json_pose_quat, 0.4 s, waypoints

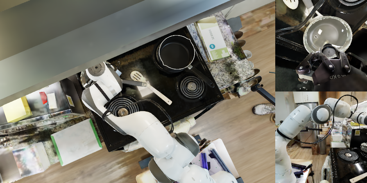R 775 284 177, 21 12 -97, -50 87 0, 53. Camera 452 177 1271, 13 -6 -99, -41 -91 0
{"arm": {"position": [0.775, 0.284, 0.177], "rotation": [0.116, -0.255, 0.959, 0.033], "gripper": 0.053}}

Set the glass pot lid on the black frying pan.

{"arm": {"position": [0.781, 0.285, 0.165], "rotation": [0.128, -0.255, 0.958, 0.036], "gripper": 0.012}}
